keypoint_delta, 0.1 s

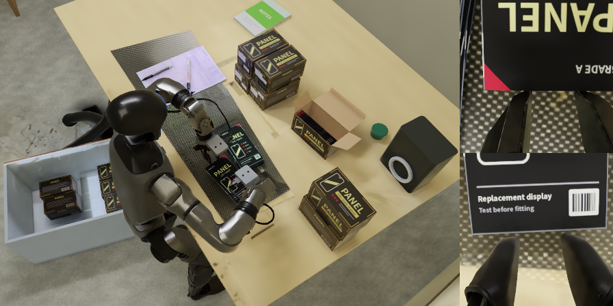R 71 1185 545, -24 92 30, 79 1 61, 27. L -48 1190 687, 24 92 -32, -76 -3 -65, 27. Camera 1239, 1 86 51, 100 -1 0

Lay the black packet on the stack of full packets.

R500490532500497511494496504 L516486530505497496501496487
